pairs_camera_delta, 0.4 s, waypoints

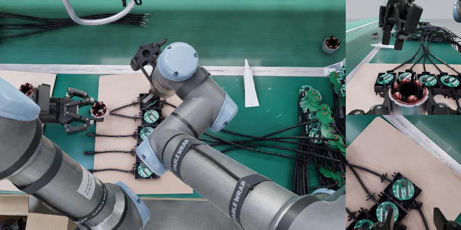R -40 -62 943, -17 14 98, 74 -64 22, 56. L -211 -10 954, 97 2 25, 7 94 -34, 47. Camera 973, -2 -34 -94

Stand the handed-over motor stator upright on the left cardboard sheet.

R: position x=+24 y=-3 z=+43 rotation rx=+0.1 ry=-14.6 rz=-36.4 grip=-19 | L: position x=-165 y=+69 z=-22 rotation rx=+0.0 ry=+0.2 rz=-0.1 grip=-40
